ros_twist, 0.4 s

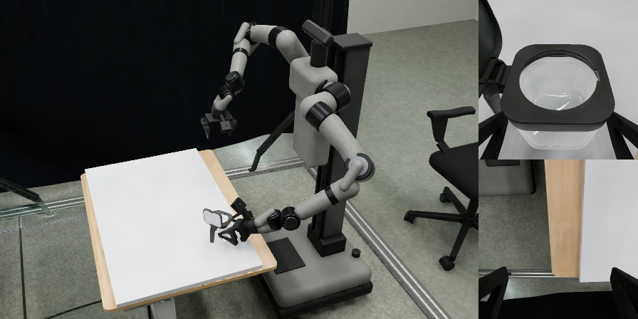R 317 -190 168, 3 -3 -100, 100 -2 3, 89. L 427 233 47, 63 -65 -42, -72 -70 -1, 89. Camera 842 1494 1249, -28 -77 -56, -94 34 0

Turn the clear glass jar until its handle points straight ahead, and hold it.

right_twist: {linear: {x: 0.000, y: 0.000, z: 0.000}, angular: {x: 0.00, y: 0.00, z: 0.00}}
right_gripper: {position: 0.089}
left_twist: {linear: {x: 0.013, y: -0.013, z: -0.010}, angular: {x: 0.00, y: 0.00, z: 0.00}}
left_gripper: {position: 0.089}
